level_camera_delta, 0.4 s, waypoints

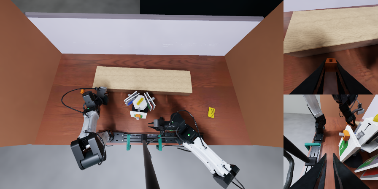R 66 739 55, -93 37 5, 3 -6 100, 16. L -259 802 289, 20 66 72, 97 -3 -24, 21. Camera 896, 1 94 34, 100 -1 0

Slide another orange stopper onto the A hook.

R500500500500500500501 L540480509532550518486
